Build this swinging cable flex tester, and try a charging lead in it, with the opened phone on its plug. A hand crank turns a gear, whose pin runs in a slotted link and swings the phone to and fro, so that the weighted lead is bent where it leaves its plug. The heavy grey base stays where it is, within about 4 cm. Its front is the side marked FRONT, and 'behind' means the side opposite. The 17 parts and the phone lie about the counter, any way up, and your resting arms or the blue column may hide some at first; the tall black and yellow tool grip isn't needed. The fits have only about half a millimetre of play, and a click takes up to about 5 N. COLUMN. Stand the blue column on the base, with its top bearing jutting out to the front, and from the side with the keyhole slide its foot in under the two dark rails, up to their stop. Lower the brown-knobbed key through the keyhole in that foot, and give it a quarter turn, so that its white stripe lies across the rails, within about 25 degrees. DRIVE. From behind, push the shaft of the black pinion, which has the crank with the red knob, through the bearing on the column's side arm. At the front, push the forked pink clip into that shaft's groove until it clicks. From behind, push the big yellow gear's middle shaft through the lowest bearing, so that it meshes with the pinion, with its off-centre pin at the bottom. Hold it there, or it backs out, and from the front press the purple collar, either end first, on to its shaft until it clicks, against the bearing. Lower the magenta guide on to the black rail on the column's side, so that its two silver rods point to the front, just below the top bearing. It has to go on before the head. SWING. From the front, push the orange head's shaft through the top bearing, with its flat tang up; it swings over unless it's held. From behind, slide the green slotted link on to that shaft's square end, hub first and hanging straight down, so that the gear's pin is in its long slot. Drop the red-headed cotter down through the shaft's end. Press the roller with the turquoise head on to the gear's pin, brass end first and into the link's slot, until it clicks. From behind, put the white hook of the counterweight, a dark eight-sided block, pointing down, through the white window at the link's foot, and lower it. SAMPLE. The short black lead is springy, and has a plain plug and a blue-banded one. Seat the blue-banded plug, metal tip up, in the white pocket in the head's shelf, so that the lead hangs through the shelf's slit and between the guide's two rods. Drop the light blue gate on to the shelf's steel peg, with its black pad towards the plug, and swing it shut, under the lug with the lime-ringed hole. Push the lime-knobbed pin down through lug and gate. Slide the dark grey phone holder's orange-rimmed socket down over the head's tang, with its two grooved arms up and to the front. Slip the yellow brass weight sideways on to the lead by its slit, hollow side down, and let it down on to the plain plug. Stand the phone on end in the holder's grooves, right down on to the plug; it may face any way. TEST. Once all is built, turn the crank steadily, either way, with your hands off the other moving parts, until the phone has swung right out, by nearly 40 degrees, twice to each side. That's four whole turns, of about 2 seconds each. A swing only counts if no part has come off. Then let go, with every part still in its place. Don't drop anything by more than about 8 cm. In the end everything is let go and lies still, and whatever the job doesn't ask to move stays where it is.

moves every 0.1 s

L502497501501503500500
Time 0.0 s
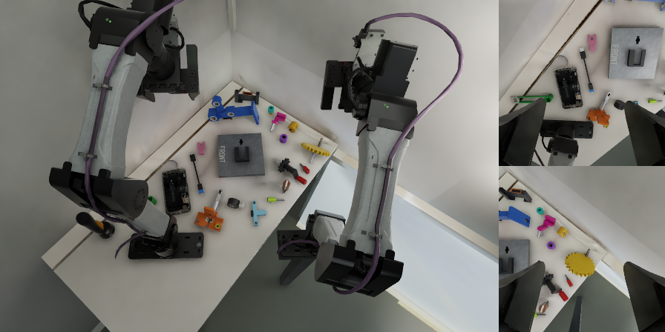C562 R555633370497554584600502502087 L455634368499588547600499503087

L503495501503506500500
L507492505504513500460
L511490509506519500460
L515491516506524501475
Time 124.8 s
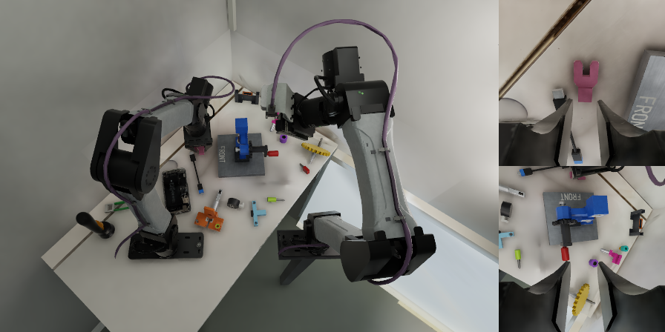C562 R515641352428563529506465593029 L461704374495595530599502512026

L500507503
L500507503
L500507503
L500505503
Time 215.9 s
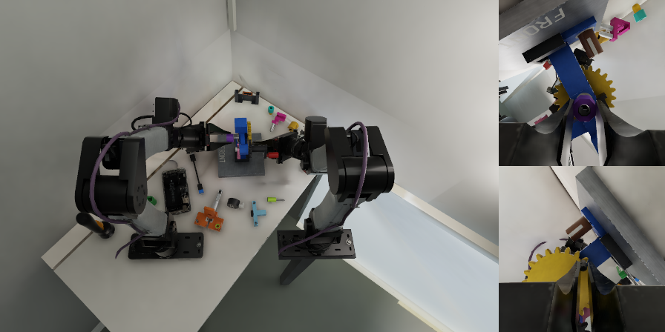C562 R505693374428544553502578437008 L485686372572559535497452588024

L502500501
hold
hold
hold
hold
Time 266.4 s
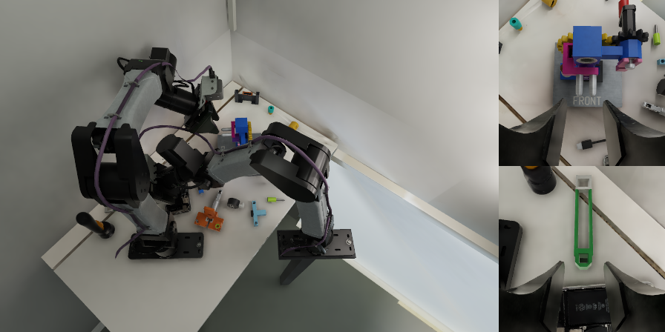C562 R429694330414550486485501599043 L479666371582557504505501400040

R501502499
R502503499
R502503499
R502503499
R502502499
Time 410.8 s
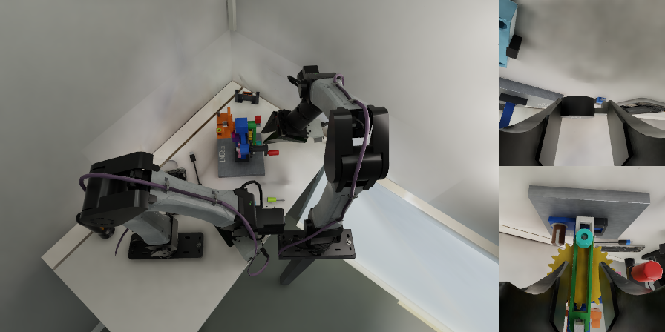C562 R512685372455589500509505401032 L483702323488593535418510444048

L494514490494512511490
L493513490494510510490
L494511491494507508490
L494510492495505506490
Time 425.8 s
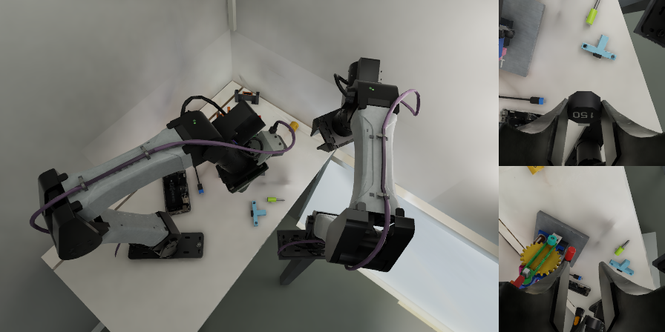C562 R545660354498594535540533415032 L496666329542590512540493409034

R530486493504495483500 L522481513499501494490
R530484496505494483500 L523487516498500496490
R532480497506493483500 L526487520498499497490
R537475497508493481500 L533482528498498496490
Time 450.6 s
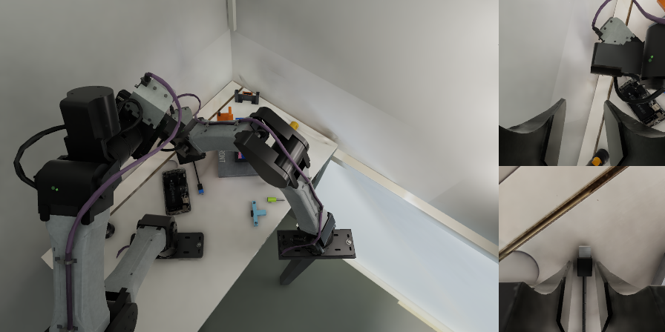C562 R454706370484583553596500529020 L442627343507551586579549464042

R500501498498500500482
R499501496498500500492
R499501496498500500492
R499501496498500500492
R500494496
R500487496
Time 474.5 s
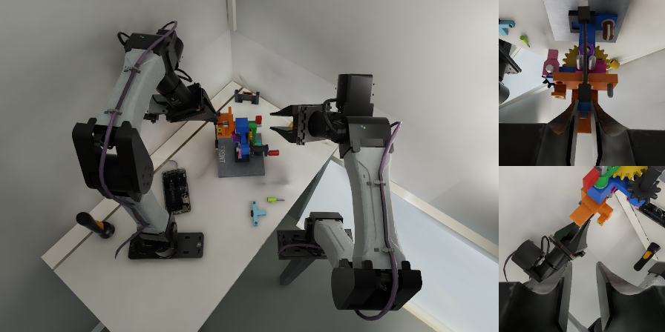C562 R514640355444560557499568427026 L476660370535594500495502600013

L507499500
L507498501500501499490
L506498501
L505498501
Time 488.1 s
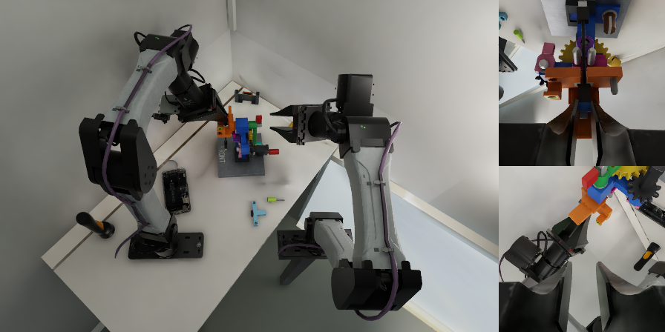C562 R514640355444560557499568427026 L483661371536593499494503600013

L501496499501501490490
L500495498501501492490
L500495498502501494490
L500494498502501495490
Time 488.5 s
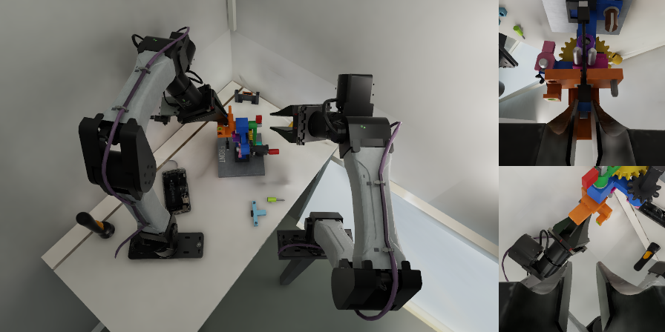C562 R514640355444560557499568427026 L483662371539592499494504600013

L500494498502501495490
L500494499502501495490
L500494499502501496490
L500494499502500497490
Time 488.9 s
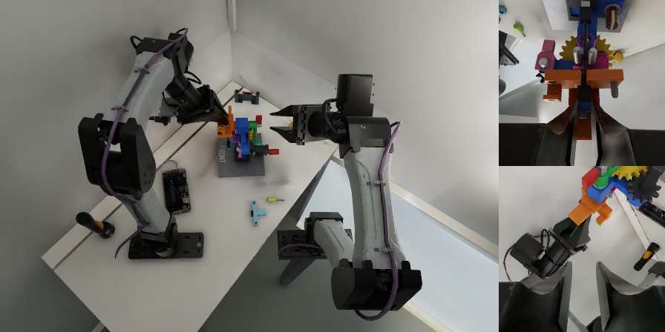C562 R514640355444560557499568427026 L483662371542591499495504600013

L500494499
L500495499
L500495499
L500497500
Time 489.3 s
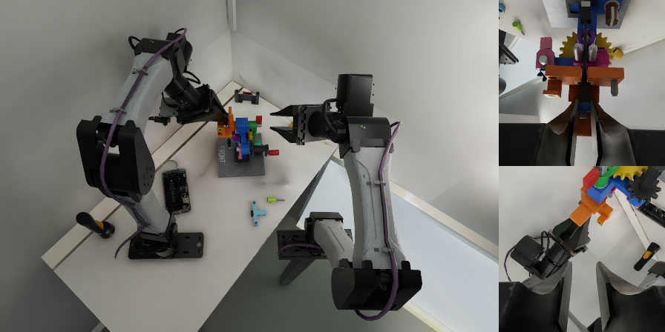C562 R514640355444560557499568427026 L483661371543590500496502600013

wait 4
L500500500
L501502499
L501503498501500500490
L501504498
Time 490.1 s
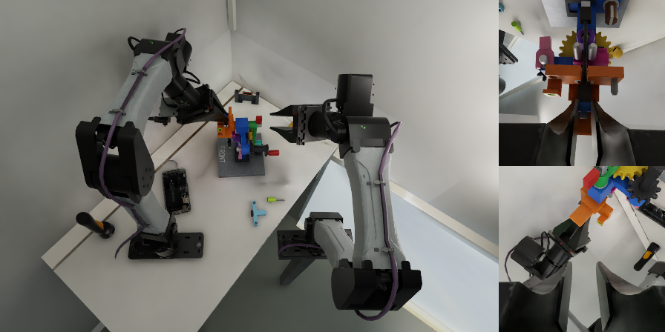C562 R514640355444560557499568427026 L483661371543590501495501600013

L501506498501500501490
L501507498
L501508498499500503490
L501509498499500503490
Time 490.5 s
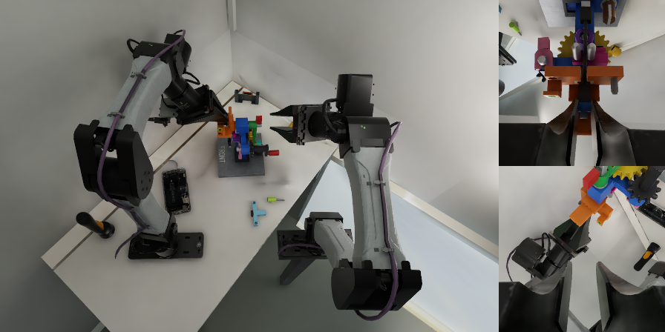C562 R514640355444560557499568427026 L483661371543590503495499600013

L501509498499500503490
L501509498498500503490
L501509498498500503490
L501509498498500504490
L501509498498500504490
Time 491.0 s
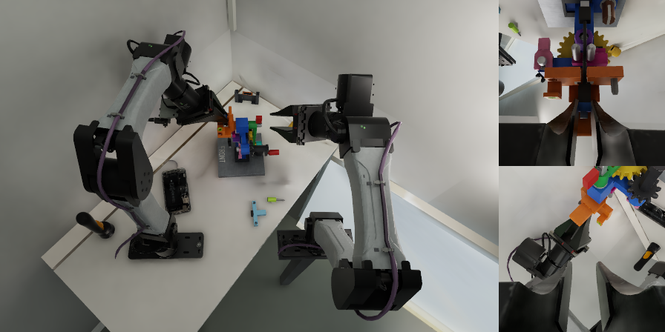C562 R514640355444560557499568427026 L483661371543590504495498600013

L501508498498500503490
L501507498498500503490
L501505499
L501505499
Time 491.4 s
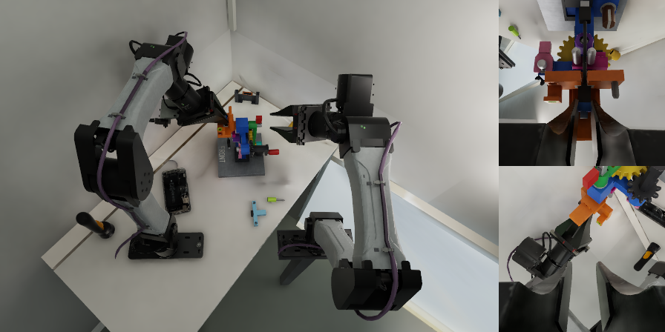C562 R514640355444560557499568427026 L483662370541591504494499600013

L501504499
L501503499
L501503499
L501502499
L501502499
L501502500
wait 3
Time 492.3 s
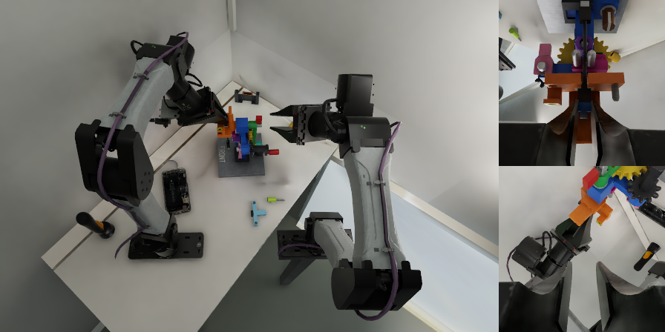C562 R514640355444560557499568427026 L483663371540591503495499600013

hold
L499499500500500500514
L497498500500500500514
L497498500500500500512
L497497501
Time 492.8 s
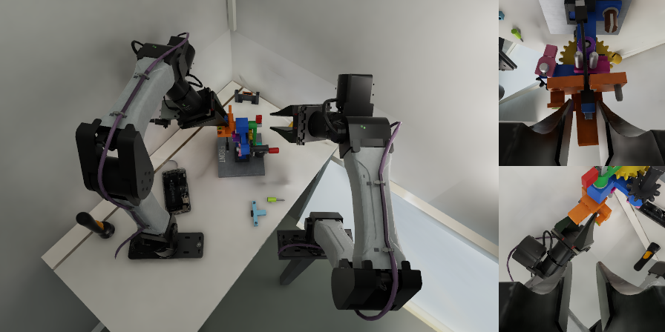C562 R514640355444560557499568427026 L483663370540592502495500600026

L498497502
L498497502
L498497502
L498497502
L498497502
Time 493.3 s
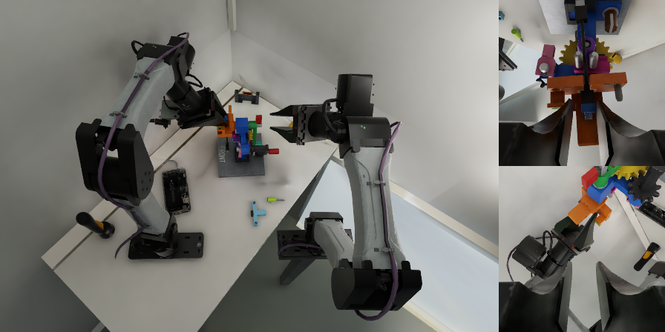C562 R514640355444560557499568427026 L483663370540592502495500600026

L498497502
L498497501
L498497501
L498497502
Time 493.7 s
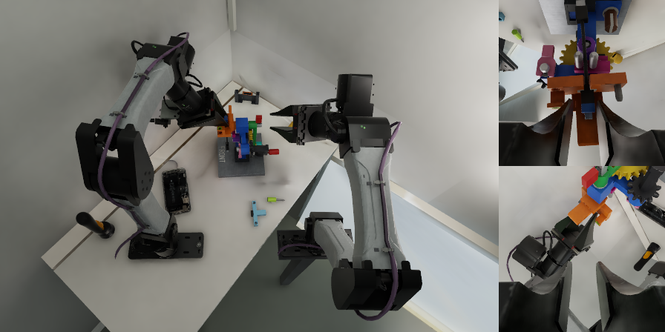C562 R514640355444560557499568427026 L483663370540592502496500600026

L499497501
L500497501
L500497501
L500497501
L500498501
hold
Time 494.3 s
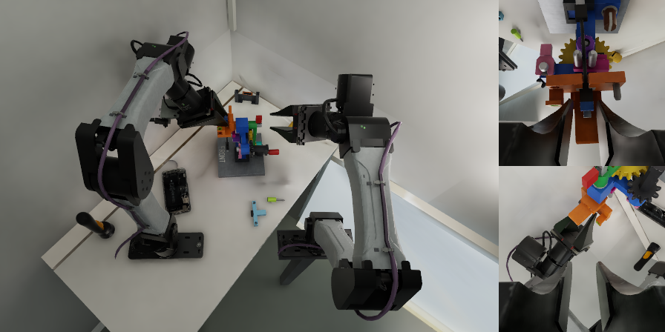C562 R514640355444560557499568427026 L483663370540592502496499600026

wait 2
L498496500
L496494500
L490487499
L483482497500500500500
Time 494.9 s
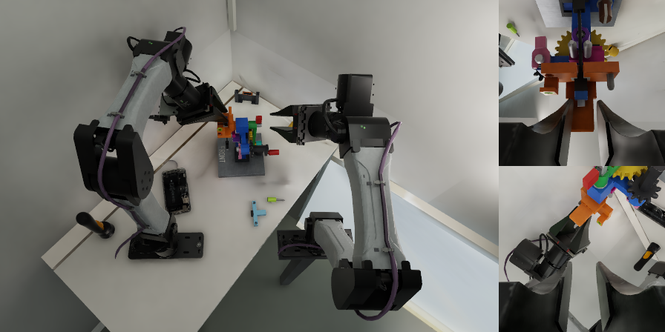C562 R514640355444560557499568427026 L482659372543590505495497600026

L477481491502501500500
L474483484504503500500
L481491482503504501500
L488494483502504502500
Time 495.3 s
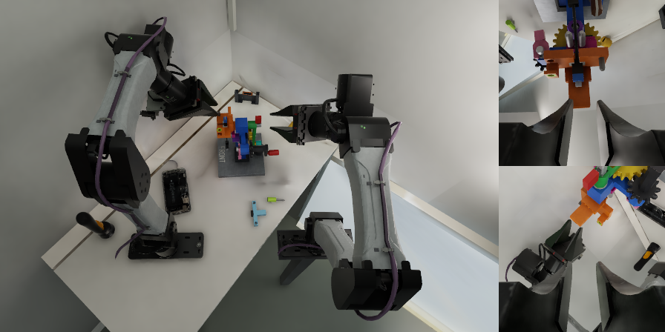C562 R514640355444560557499568427026 L477653371545589510495491599026

L494500486500503503500
L495505489498502503500
L494505490498501504500
L494505491498500504500
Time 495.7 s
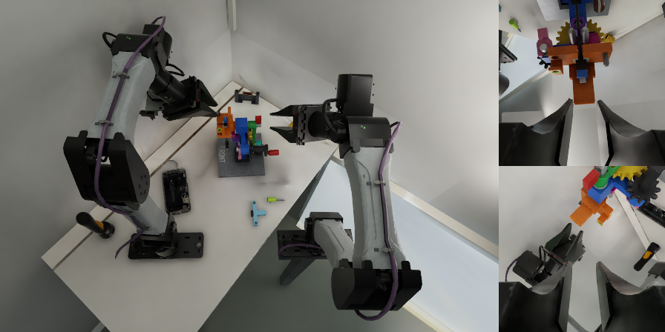C562 R514640355444560557499568427026 L477652370546588510498490600026

L494505492498500504500
L495505493498500503500
L495506496498500503500
L496505499499499503500
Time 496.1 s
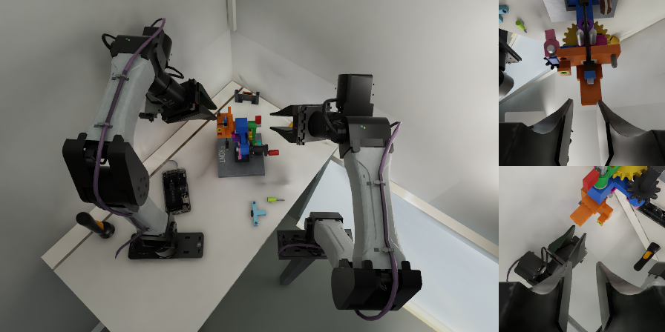C562 R514640355444560557499568427026 L476653368545589508498492600026

L496503501
L498502501
hold
hold
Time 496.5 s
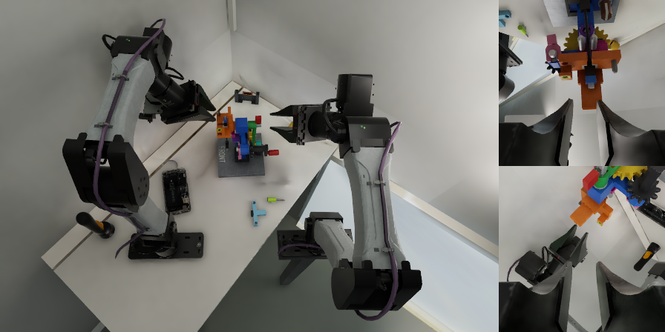C562 R514640355444560557499568427026 L476654368543590508498493600026

hold
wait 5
L500499494507503498500
L499499487514507497500
L502500481520512498510
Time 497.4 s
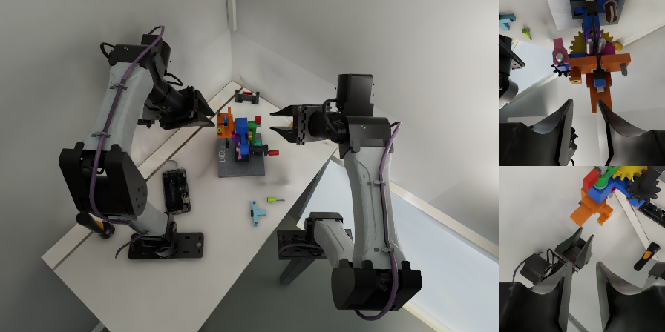C562 R514640355444560557499568427026 L475655363543590510499489599028

L507498483525516498510
L511502486526519500506
L513505488526520501500
L516506489526522503500
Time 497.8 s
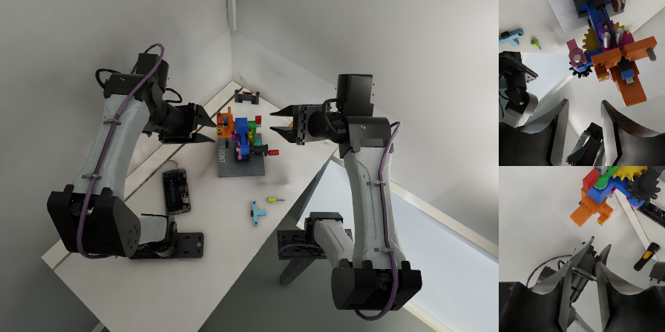C562 R514640355444560557499568427026 L476657354545587522513469594035

L515507490526521504500
L514507492526521505500
L513508493526521506500
L514508495526522506500
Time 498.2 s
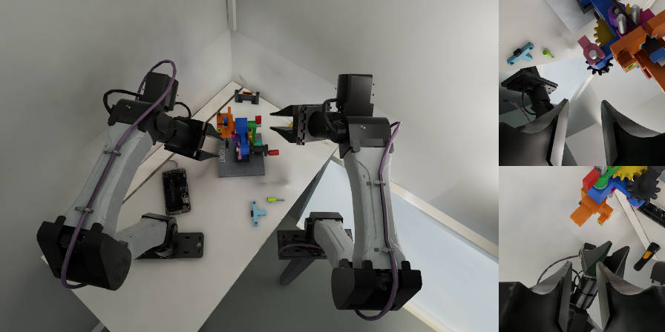C562 R514640355444560557499568427026 L480660347545584530532453582035

L514508495525522506500
L515507496525522507500
L515507497525522507500
L515507497525522506500
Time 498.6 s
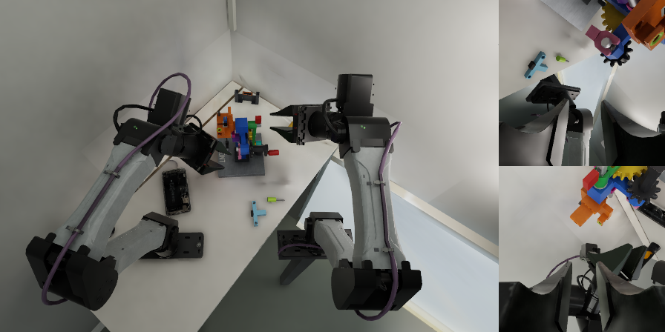C562 R514640355444560557499568427026 L484664342547581534552443564035

L514507498525521506500
L515506498524522506500
L516505499524522506500
L516505500524522505500
